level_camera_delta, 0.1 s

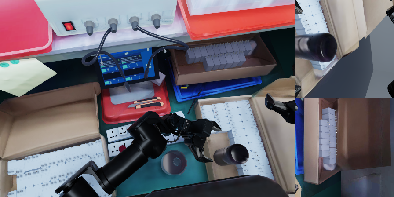R 458 642 265, -11 47 88, 99 0 13, 107. L 252 735 87, 86 37 -35, -38 0 -93, 107. Camera 918, 0 94 35, 100 0 0

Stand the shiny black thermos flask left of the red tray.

R500500500500500500500 L504506501500500500500
